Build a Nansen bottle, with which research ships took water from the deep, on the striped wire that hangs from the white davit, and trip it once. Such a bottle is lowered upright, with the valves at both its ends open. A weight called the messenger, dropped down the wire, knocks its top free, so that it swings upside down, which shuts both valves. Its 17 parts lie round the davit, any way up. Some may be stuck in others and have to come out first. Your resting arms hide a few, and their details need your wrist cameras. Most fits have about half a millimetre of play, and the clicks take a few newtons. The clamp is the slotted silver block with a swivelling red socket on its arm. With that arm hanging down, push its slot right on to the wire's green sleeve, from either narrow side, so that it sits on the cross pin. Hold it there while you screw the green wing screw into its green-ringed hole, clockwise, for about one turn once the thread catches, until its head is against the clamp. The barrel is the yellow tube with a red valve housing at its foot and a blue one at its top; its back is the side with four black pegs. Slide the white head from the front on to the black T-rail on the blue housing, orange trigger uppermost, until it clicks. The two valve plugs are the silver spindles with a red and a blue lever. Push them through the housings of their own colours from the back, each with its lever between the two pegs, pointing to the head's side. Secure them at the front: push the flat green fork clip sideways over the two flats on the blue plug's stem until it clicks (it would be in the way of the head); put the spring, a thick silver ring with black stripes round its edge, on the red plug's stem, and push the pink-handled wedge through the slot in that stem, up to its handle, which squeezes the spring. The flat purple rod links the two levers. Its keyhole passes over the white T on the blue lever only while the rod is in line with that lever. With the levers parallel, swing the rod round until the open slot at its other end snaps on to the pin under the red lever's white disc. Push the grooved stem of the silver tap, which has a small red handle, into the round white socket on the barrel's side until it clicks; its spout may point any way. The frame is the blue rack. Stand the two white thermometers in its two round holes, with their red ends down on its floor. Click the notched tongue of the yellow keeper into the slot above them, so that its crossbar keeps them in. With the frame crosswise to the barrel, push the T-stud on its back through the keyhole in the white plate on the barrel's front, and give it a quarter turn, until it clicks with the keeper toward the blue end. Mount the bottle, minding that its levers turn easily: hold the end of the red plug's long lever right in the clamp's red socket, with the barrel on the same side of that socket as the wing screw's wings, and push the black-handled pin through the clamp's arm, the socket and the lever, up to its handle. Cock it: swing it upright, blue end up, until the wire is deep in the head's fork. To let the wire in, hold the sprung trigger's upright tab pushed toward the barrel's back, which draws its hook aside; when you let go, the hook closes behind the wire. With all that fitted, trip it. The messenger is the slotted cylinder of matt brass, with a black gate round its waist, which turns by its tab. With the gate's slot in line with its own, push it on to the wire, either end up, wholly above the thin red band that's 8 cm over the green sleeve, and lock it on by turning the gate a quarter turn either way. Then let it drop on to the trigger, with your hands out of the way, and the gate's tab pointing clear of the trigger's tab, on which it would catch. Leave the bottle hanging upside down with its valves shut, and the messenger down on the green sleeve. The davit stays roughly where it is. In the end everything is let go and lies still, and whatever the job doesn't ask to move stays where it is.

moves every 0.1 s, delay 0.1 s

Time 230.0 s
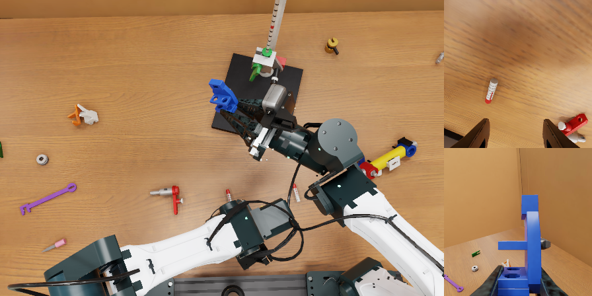C571 R503646321413493549548505587024 L505715283488593534413506452041

L505502506510519512500
L500508506508515512500
L496509505506511510500
L497508506505508507500
L499507506505506505500
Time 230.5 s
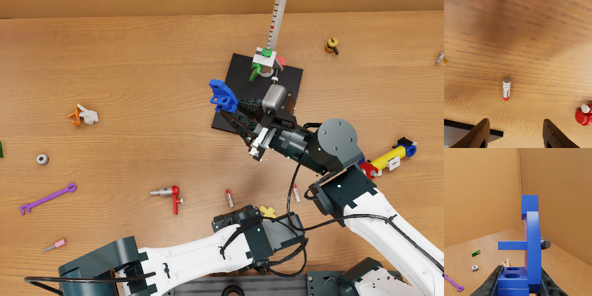C571 R503647321413494549548506587024 L508716285487589543405501470041

R499499500 L499508506504505505500
L497507504503504504500
L497507505503502503500
L497507506503501502500
L495508506502500503500
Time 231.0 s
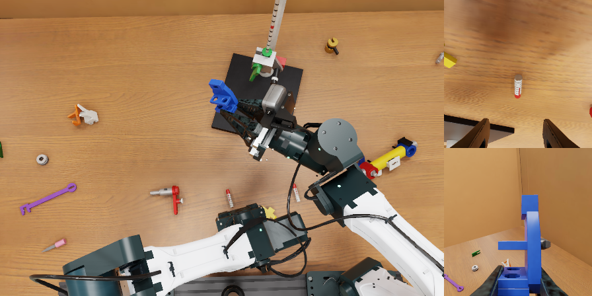C571 R503647321413494549548506587024 L510717287489588547403502474041

L493508504501500503500
L492507503501500503500
L492506502501499503500
L491506502501499503500
L491506502501499503500
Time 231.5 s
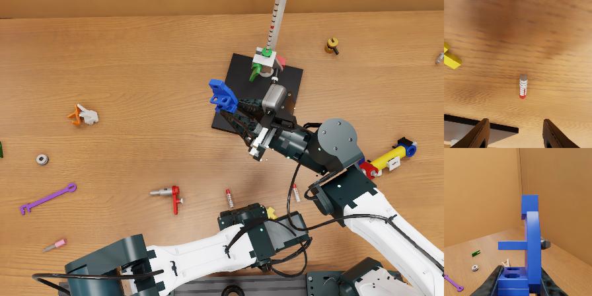C571 R503647321413494549548506587024 L511717287489588547403501476040

L491506502501499503500
L491506502501499503500
L491506502501499503500
L491506502501499503500
L491506502501499503500
L491506502501498503500
L492506502501498503500
L494504502
L495504502
L495503502
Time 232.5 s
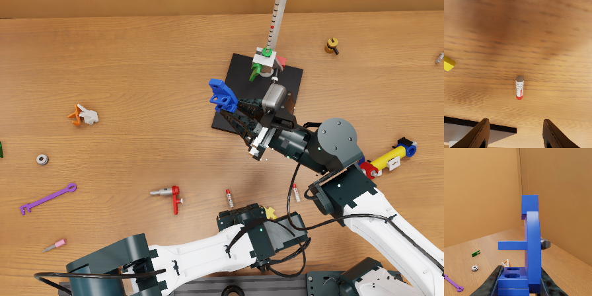C571 R503646321413493549548505587024 L510718287488587548403500476041

L495503501
L495503501
L495503501
L495503501
L495503501
L495503501
L496502501
L498502501
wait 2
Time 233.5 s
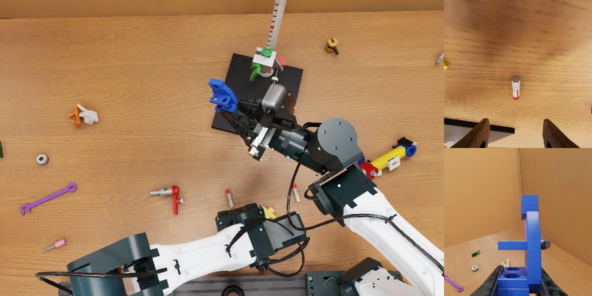C571 R503646321413493549548505587024 L509718287486587548403498475040

hold
hold
L499504502
L499507505
L498515509
L497520511500500500500
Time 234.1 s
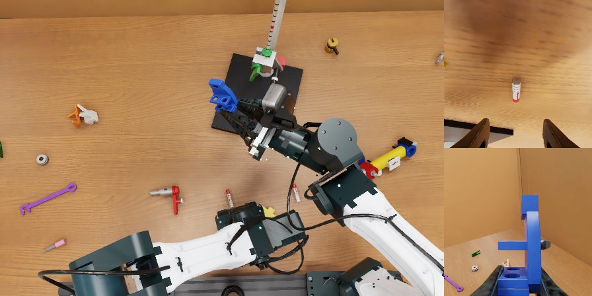C571 R503646321413493549548505587024 L509721289487587548404501473040

L496516508
L496514506500502503500
L499511506
L498512506
L498509505
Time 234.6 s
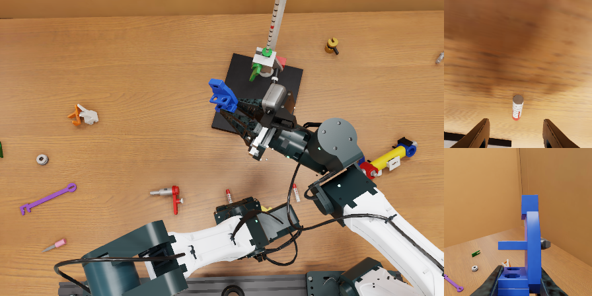C571 R503646321413493549548505587024 L508727293486586549404501472040

L499507504
L499506503
L499507503
L499507503
L499506503
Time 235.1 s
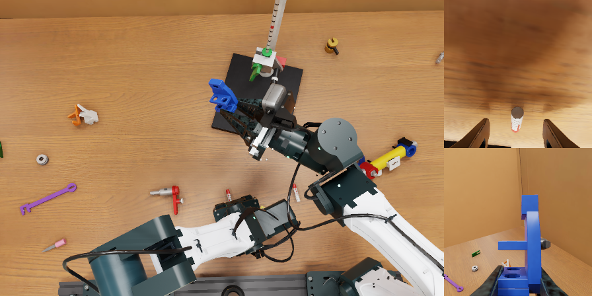C571 R503646321413493549548505587024 L507730294486586549404500472040

L498505503
L499503502
hold
hold
hold
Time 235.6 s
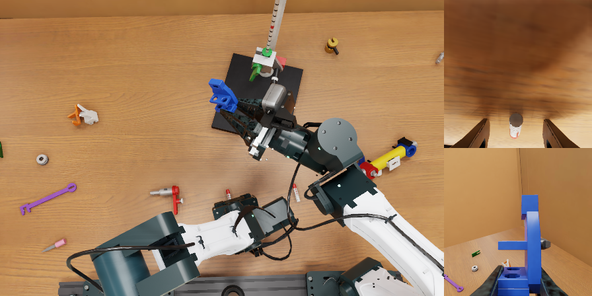C571 R503646321413493549548505587024 L507731295486586549404500472040

L502501497
L503500494
L504500494
L503500495
L504500496
L504500496
L504500495
L504500495
L504500496
L504500496
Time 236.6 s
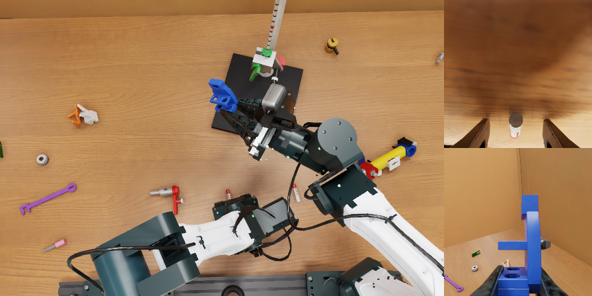C571 R503646321413493549548505587024 L507731295485586549404499473040

L504500495
L503500495
L504500496
L504500495
L503500495
L504500496
L504500496
L504500495
L504500495
L504500496
L504500496
L504500495
L504500495
L504500496
L504500496
L504500495
L504500495
L504500496
L504500496499501499460
L504500495499501499460
L503500495499501499486
L503500495499501499493
L503500495499501499493
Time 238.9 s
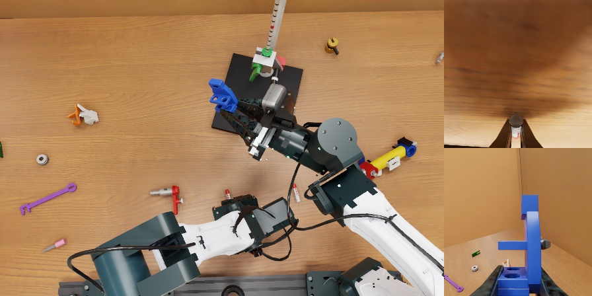C571 R503646321413493549548505587024 L507731295485586549404499473008

L504500495499501499493
L504500495
L504500495
L503500495
L503500495
L502500496
L502500497
L502500497
L502500497
L502500497
L502500497
L502500497
L501500498
L501500498
L501500498
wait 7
L502494500
L503489501500500498493
L502485503500499497493
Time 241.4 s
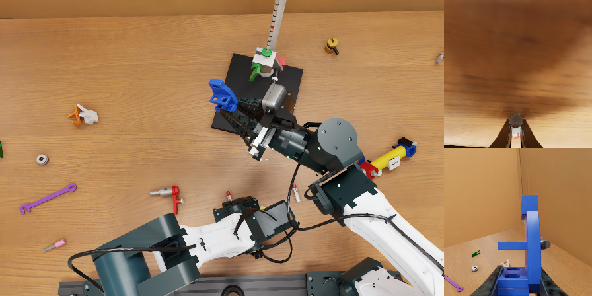C571 R503646321413493549548505587024 L507731294485586548404498474008

L503480506500498496493
L491479506499497497493
L481479506498496497493
L472476511497493494493
L463478512496492493493
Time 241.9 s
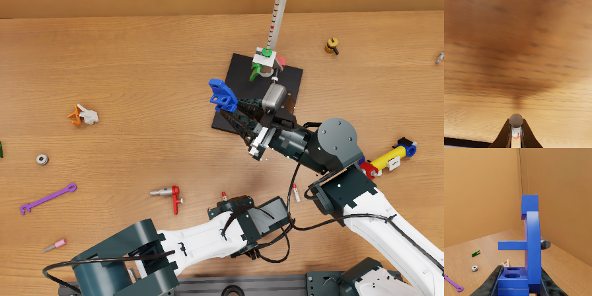C571 R503646321413493549548505587024 L502725293487589544405501469008

L474484510497495494493
L473487508498495491493
L467489507497494489493
L466489507498493489493
R503499501502499499490 L468488506499492486493
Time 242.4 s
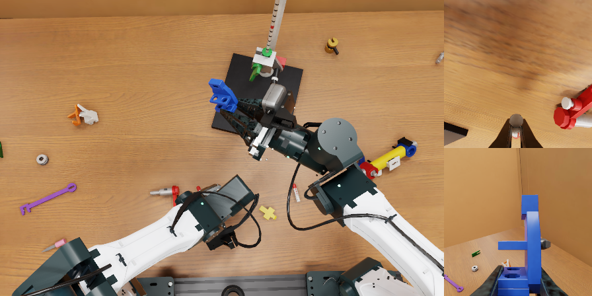C571 R503646321413493549548505587024 L487719296493592539411512457008

R505497503504498498490 L466491502499491485493
R505497502504498499490 L474493502499494488493
R506493503507497498490 L482491501499493488493
R507491502509495498490 L482491500498490487493
R510486502513493497490 L488480508500486484493
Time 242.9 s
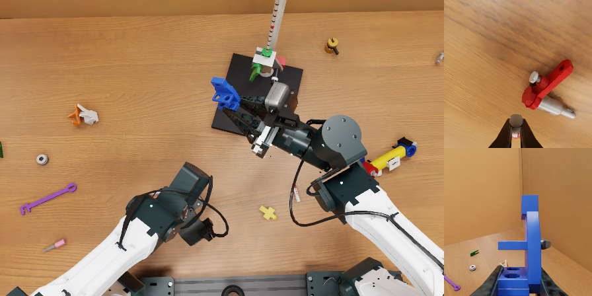C571 R504645322412492546547500588024 L476715296504592538422527444008

R512482500516492496490 L498471516501486483493
R509485498514493496490 L504473517501489486493
R511483494517491495490 L508471522501486486493
R515481493519490495490 L507473521498483486493
R519478492523490494490 L506470523497480484493
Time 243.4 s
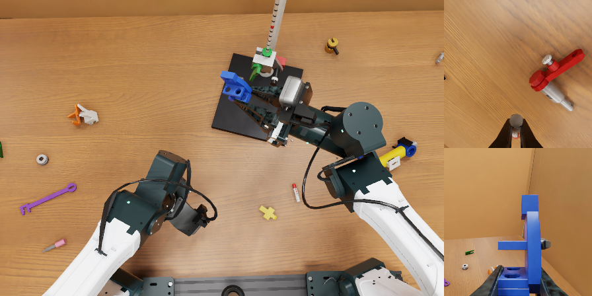C571 R510637323408487537539480590024 L476708300513592537437537431008

R519479489524489493490 L505467524497479483493
R519484486524489492490 L505464525498478482493
R519486485523489492490 L504463525498478481493
R515492487518491493490 L503462524497478481493
R511496489514492494490 L502462524497478481493
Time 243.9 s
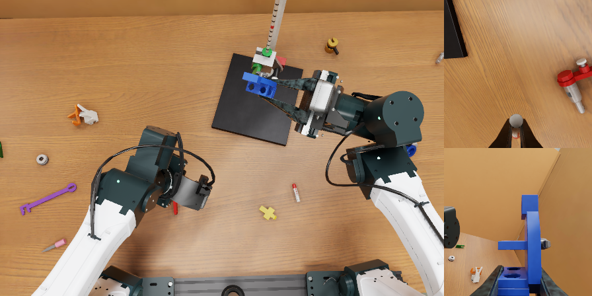C571 R518629320404485523527450582024 L477697308521591537466542416008

R501510494503495497490 L502461524497478481493
R494521499494499499490 L501461523497478481493
R486528505485503502490 L500461523497479481493
R481533508479506504490 L499461523496479481493
R479535511475508506490 L497460522496479481493
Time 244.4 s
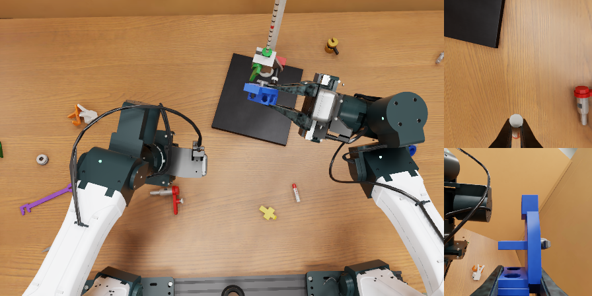C571 R515633318403486519524451584024 L477684315530587538499540409008

R481536513473511507490 L497460521496479481493
R482539513471512506490 L496459520496479481493
R483540512470513506490 L495459520496479480493
R485541510471514506490 L494459520496479480493
R487543509472514505490 L493459518496480480493
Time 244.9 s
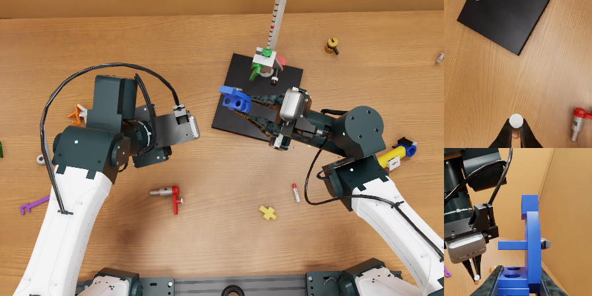C571 R506644319406487532535479591024 L476671321539582541531531410008

R491539507475513504490 L492459517495480480493
R493536506478512504490 L491459516495481480493
R496529504483510503490 L491458516495481480493
R498525503486508502490 L491458515495481480493
R501519503490506501490 L490458514495481480493
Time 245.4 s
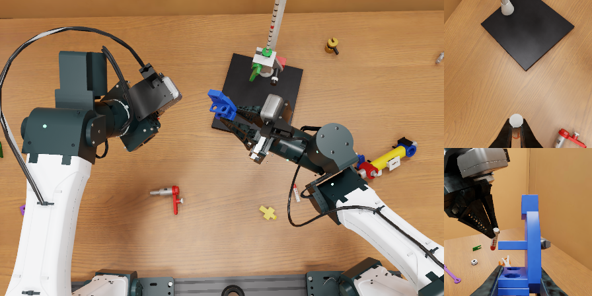C571 R502654320411491545545500589024 L472657326547576545557513419008

R502515502493504500490 L489459513495482479493
R501513500494503500490 L488459511495482479493
R501513499495502500490 L489459510495482479493
R500513498495501500490 L494459510496483479493
R500513498495501499490 L498460511497484479493
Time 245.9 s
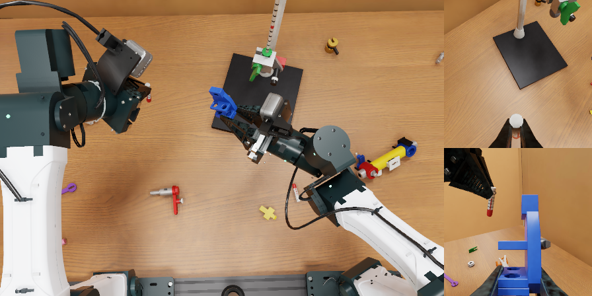C571 R503654321413491548548502588024 L469643330553567551575491434008

R500513498495501499490 L507462504497485480493
R500513498495500499490 L514463499498485481493
R500513497495500499490 L521471497496485481493
R500512497495500499490 L527477494494485480493
R500512497495500499490 L525487494493486481493
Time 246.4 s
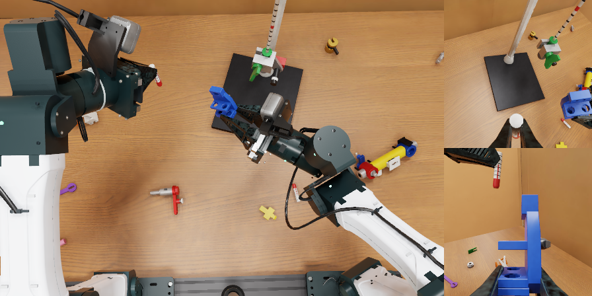C571 R503654322413491548548502588024 L477632330560555558579469447008

R500512497495500499490 L521496497492487484493
R500512497495500499490 L510499499493489490493
R500512497495500499490 L506501500495491493493
R500510497496500499490 L504502501499492495493
R500507498 L506503501500493496493
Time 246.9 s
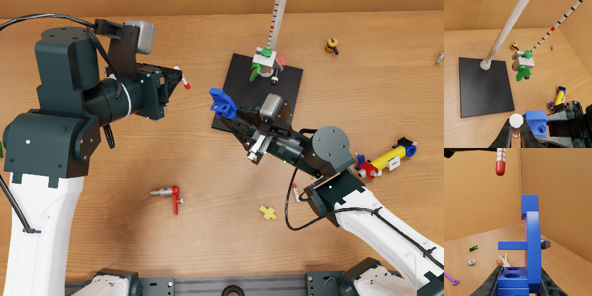C571 R503656321413493548548504588024 L485633328564550558577452457008

R500502499 L501501501500494498493
L499500502501495500493
L498501503502496501493
L499502503503496501493
L499502503503496501493
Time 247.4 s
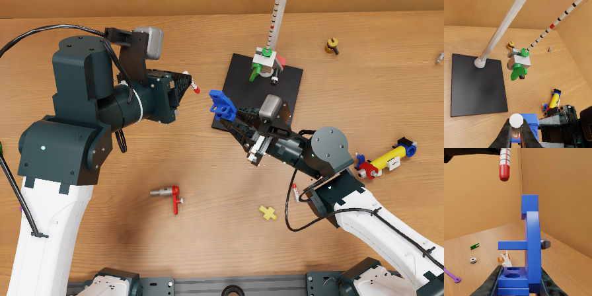C571 R503656321413494548548505588024 L488636328564550558576449460008

R501500499 L499501503503497501493
L498500503503497501493
L497498503504497501493
R501498499 L496496502504497502493
R501498499 L495495502504497502493
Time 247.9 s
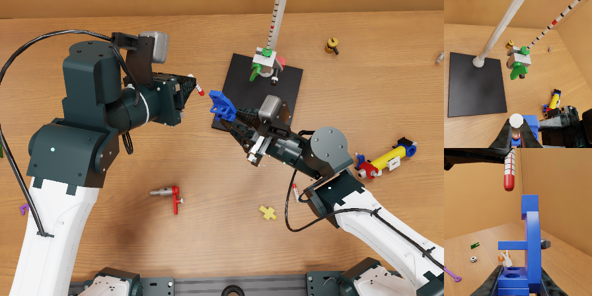C571 R503657321413494548548505588024 L490638328564550559576449460008

R501498500 L495494503504497502493
R500497500 L495495503504497502493
R500497500 L495494503504497501493
R500497500 L494495503503497501493
R500497500 L494495503503497501493
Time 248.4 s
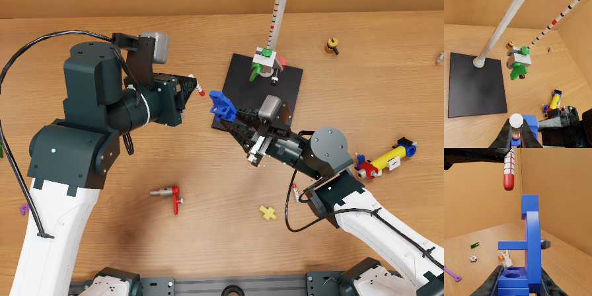C571 R503657321413495548548506587024 L490638328564550559576449461008

R500497500 L495494503504497502493
R500497500 L495494503504497502493
R500497500 L494495503504497502493
R500497500 L494494503504498501493
R500497500 L494494503503498501493
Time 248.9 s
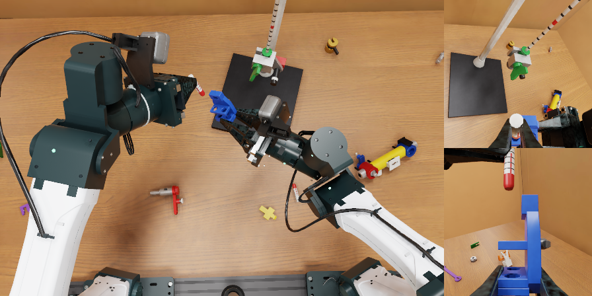C571 R503657321413494548548505588024 L490638328564550559576449461008

R500497500 L495494502503498502493
R500497500 L495494502504498501493
R500498500 L494494503504498501493
R500498500 L494494503503498502493
R500498500 L495494502504498501493
R500498500 L495494503504498501493
R500498500 L495494503503498501493
R500498500 L495494503504498501493
R500498500 L494494503504498501493
R500498500 L495494503503498501493
L495494503503498501493
L495494503504498501493
L497497502503498502493
L499500501503498502493
L501503500503498502493
L500504501503497502493
L500503501503497502493
L500503501503497502493
L500503501503497502493
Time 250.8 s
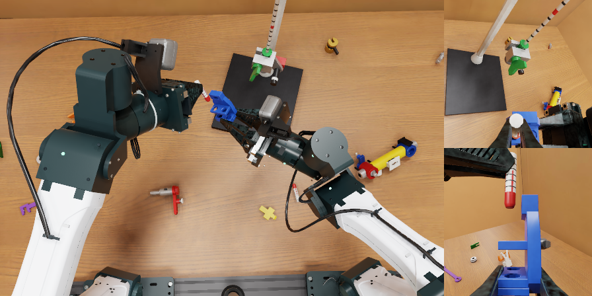C571 R503657321413494548548505588024 L493642326564551558576449460008

L499502502503497502493
L498500503503497502493
L498500503503497502493
L498501502503497502493
L498500502503497502493
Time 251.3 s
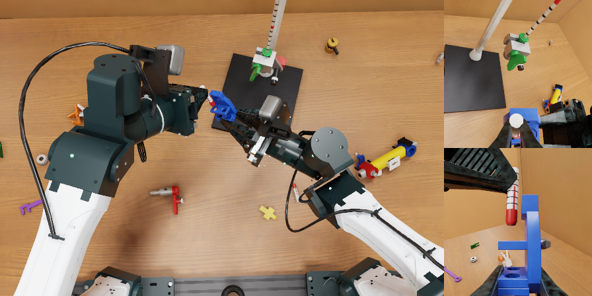C571 R503657321413494548548505588024 L495645326564552557576449460008

L496497503503497502493
L495495504504497501493
L495495504504497501493
L495495504504497501493
L495494503504497502493
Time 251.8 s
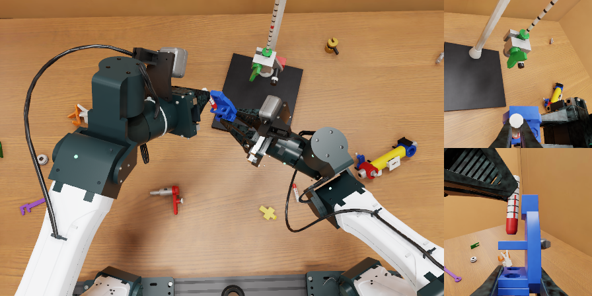C571 R503657321413494548548505588024 L495645325564552556576449460008

L495494503504497502493
L495494503504497502493
L494494504504497501493
L494494504504497501493
L494494503504497501493
L494494503504497501493
L494494504504497501493
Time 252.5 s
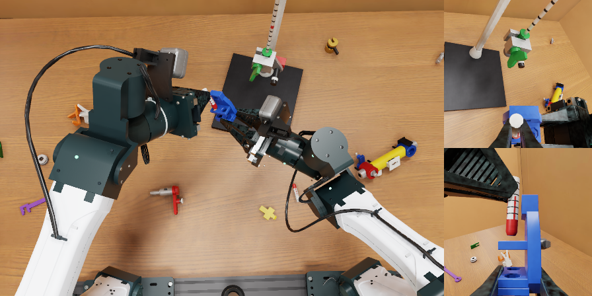C571 R503657321413494548548505588024 L495645325564552557577449461008

L495494504504497501493
L495494504504497501493
L495495504504497502493
L494495504504497502493
L494495504504497502493
L495495504503497501493
L495495504503497501493
L495495504504497501493
L495494504504498502493
L494495504504498502493
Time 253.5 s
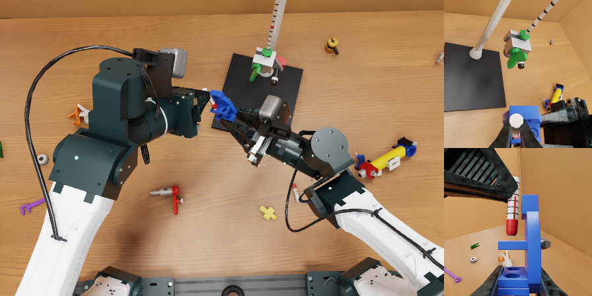C571 R503656321413494548548505588024 L495645325564552557577449461008

L495494504504498502493
L495494504503497501493
L495494504503497501493
L495497503504498501493
L497500502504498501493
L497501501504498501493
L497499502504498501493
L496497502504498502493
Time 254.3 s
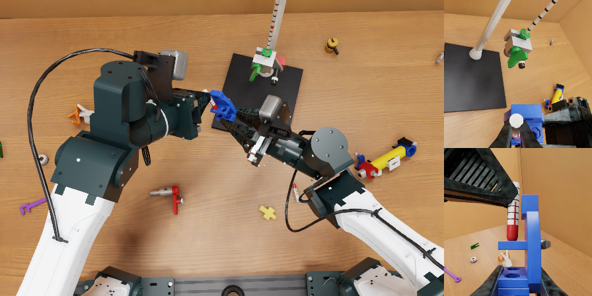C571 R503657321413494548548505588024 L495646325564551558576449460008

L497497503503498502493
L497497503503498502493
L497497503503498502493
L496497503503498501493
L497497503503498501493
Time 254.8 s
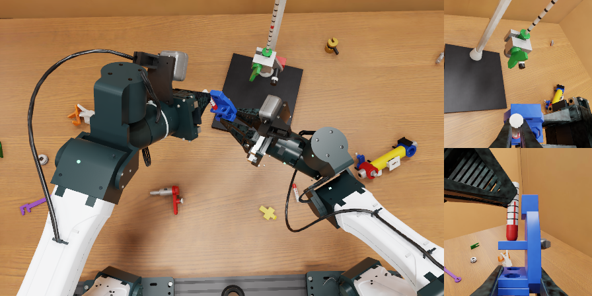C571 R503657321413494548548505588024 L495646325564551558577450460008

L497498503503498501493
L496498503503498501493
L496498502502498502493
L496498502502498502493
L496497503502498502493
L496497503502498502493
L496497503502498502493
L496497503502498502493
L496497503502498502493
L497497502502498501493
L497497502
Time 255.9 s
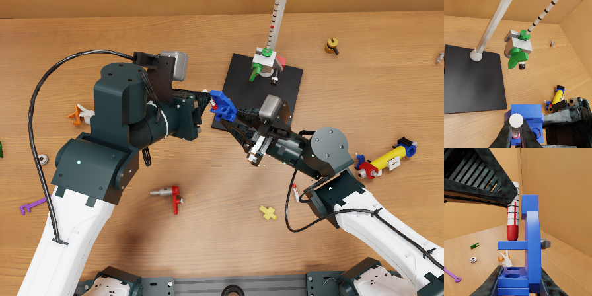C571 R503657321413494548548505588024 L495647325563551559577450461008

L498496502
L499496501
L499496501
L499496501
L499496501
L499496501
L499496501
L501499500
L502501499
L502502499
L501504499
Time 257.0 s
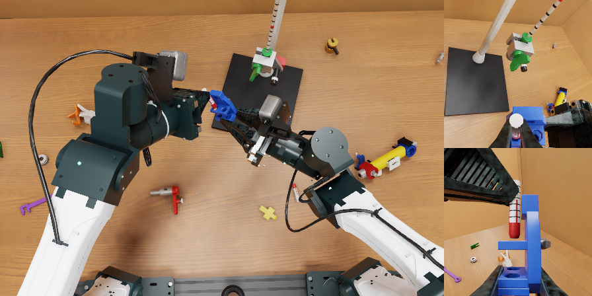C571 R503656321413494548548505588024 L495646325562550560578451460008

L500504500
L500504500
L500504500
L500503500
L500503499
L500503499
L500503500
L500503500
L500503500
L500503500
L500503500
L500502500
hold
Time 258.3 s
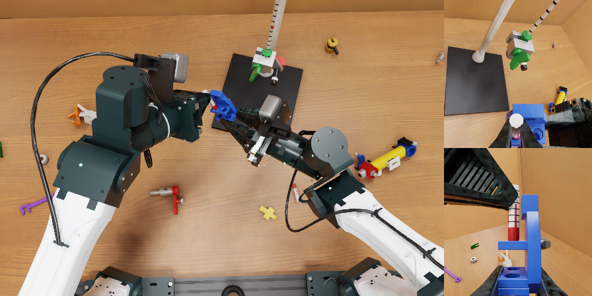C571 R503656321413494548548505588024 L495647325562550560578451460008

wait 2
L501503499
L503506498
L503506498
L503507498
L503507498
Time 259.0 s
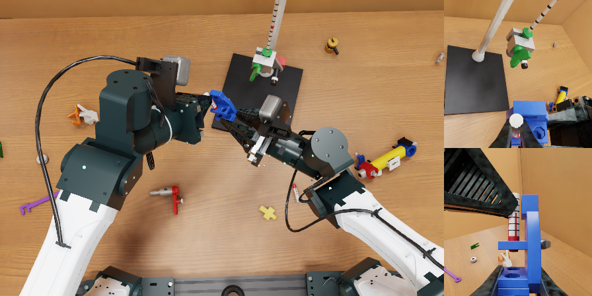C571 R503656321413494548548505588024 L496649325562550560578451460008

L502506498
L501504499
hold
hold
hold
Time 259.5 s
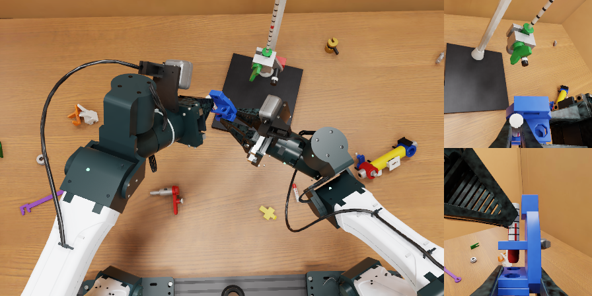C571 R503656321413494548548505588024 L496650324562550560578451460008

L501502499
L502504499
L502505499
L502506499
L501504499
L501502499
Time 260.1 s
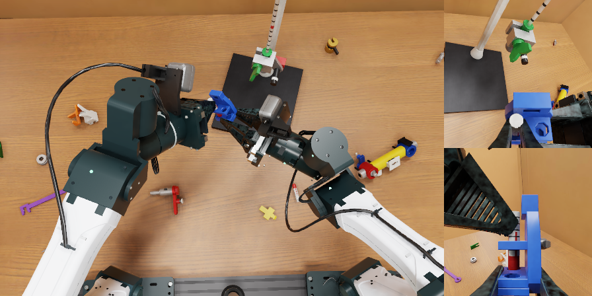C571 R503656321413494548548505588024 L497652324562550560578451460008

hold
hold
hold
hold
L500501500500500500524
L500501500500500500524
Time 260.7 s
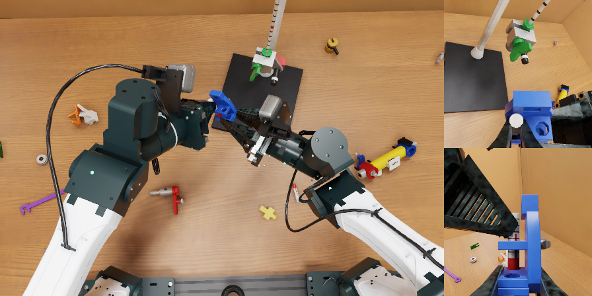C571 R503656321413494548548505588024 L497652324562550560578451460014

L500501500500500501516
hold
hold
hold
L498497499
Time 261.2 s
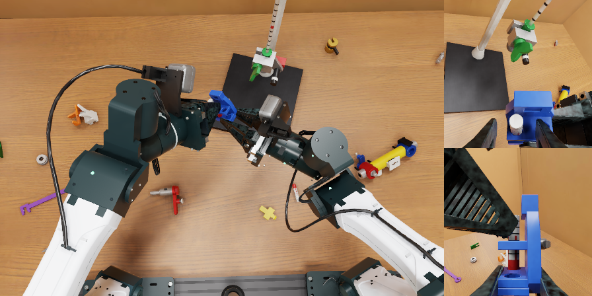C571 R503656321413494548548505588024 L497652324562550561578452461030

L495494498
L494489497501501499500
L493484496502501499500
L491483494
L489481492503501499500
L489480491504502500500
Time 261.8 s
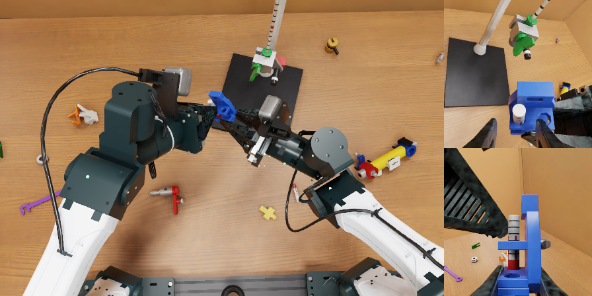C571 R502656321412494548547505588024 L495652321561552560579451462030

L490479491504502500500
L494484494503505503500
L497489497502507506500
L501490498503510511500
L504491498505512514500
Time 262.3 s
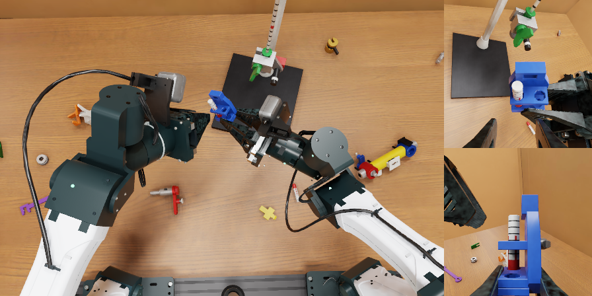C571 R503656321413494548548505588024 L493650317560557556580456459030

L506491498507515516500
L507492498508517518500
R508497502500502501490 L508497500508518519500
R516495504500504501490 L509502501509519519500
R526494506500506501490 L511508502509519519500
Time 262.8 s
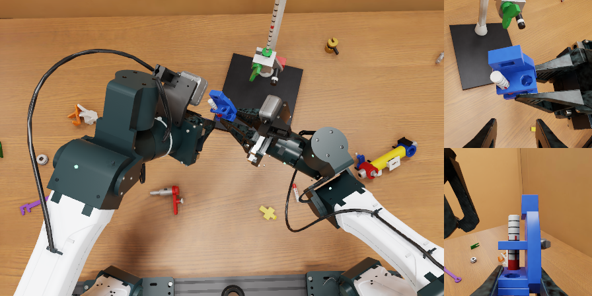C571 R504655321413493549549505587024 L496651315557569545577475442030

R535497509498508501490 L511512503510519519500
R540504509496510501490 L510513504509518517500
R541510508494510501490 L508512504508516516500
R539513506493510501490 L507510504507514514500
R540514504493510501490 L507509503507513513500
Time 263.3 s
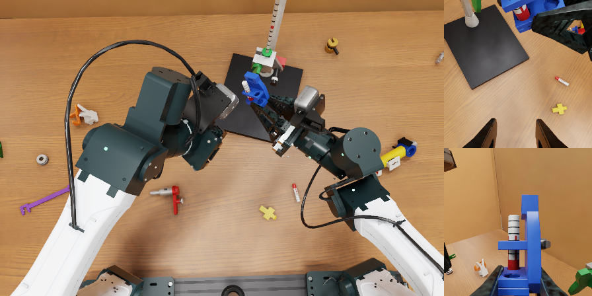C571 R520650327423489563563505578024 L500659314550578538565494424030

R541514502494510502490 L507508503507513512500
R543514502494511502490 L507509503506513512500
R528515500494506501490 L505506503504509509500
R528515498494507501490 L505506503504510509510
R533516497493508502490 L506506502505511509510
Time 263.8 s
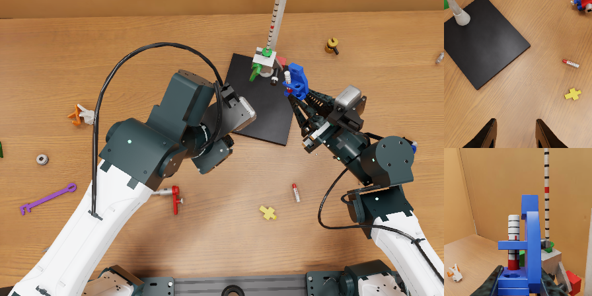C571 R535649328434488574574507567024 L503664314545582534554506416035

R542516496493511503490 L507509502505513510505
R528515496494507502490 L505506503504509508500
R527517495494507503490 L505507502503510509500
R532520494493509503490 L505509501503511510500
R541520493493512504490 L507510501504513511500
